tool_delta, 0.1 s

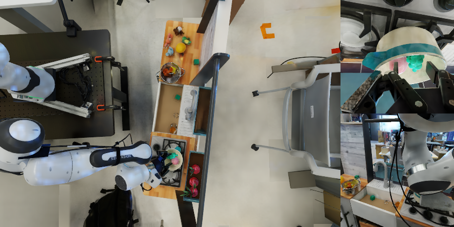R -2 1003 -225, 59 80 9, -8 -6 100, 49. Camera 1092, 0 100 4, 100 0 0

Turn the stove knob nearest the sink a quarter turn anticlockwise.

R491501485500500500501
